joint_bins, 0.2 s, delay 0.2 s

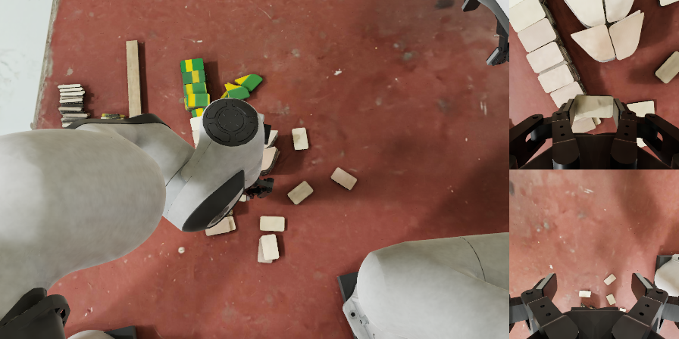R joints -8 -37 -14 -145 -9 107 29, 323 -427 357, -2 0 -100, -100 -1 2, 85. L joints -66 5 14 -154 -1 159 -72, 253 -41 79, 1 2 -100, -42 -91 -2, 44. Camera 6 -21 966, 30 -7 -95, -23 -97 0

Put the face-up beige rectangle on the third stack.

128 128 128 128 128 128 128 255 131 133 129 127 122 134 119 11
